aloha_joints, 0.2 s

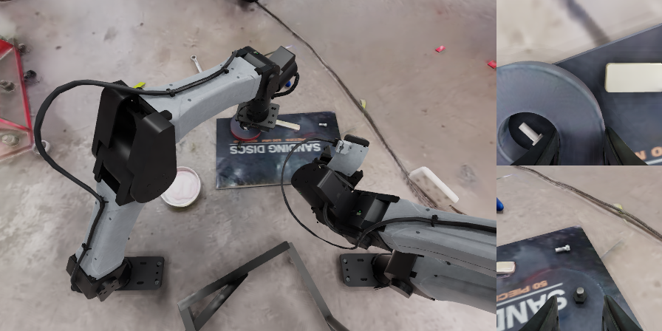R joints 53 78 23 2 61 48, 267 -202 91, 87 -30 -39, -32 -95 2, 30. L joints -42 139 119 -62 -4 -27, 381 -20 30, 15 -4 -99, -26 -96 -1, 31. Camera 55 13 567, 35 -1 -94, -1 -100 1
[-0.737, 2.425, 2.079, -1.085, -0.075, -0.466, 0.31, 0.921, 1.364, 0.403, 0.030, 1.068, 0.841, 0.31]

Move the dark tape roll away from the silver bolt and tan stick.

[-0.739, 2.413, 2.175, -1.175, -0.076, -0.467, 0.25, 0.820, 1.298, 0.445, -0.060, 0.864, 0.578, 0.32]
